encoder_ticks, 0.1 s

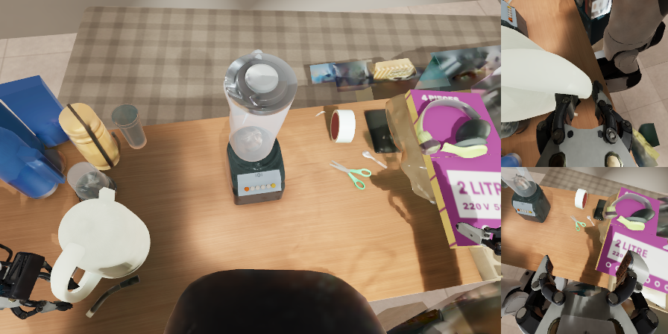R joints -13 36 35 -118 21 -23 45, 354 -451 277, 77 29 -57, 36 -93 1, 120. L joints 88 45 -52 -110 74 -37 76, 223 324 174, -10 -82 -57, -99 14 -1, 22. Camera 144 10 869, 45 -4 -89, -1 -100 4
1897,2457,2444,707,2284,1784,2556,120,3048,2562,1456,797,2889,1629,2918,22

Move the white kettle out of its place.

1897,2457,2444,707,2284,1784,2556,120,3030,2540,1561,832,2894,1659,2937,0
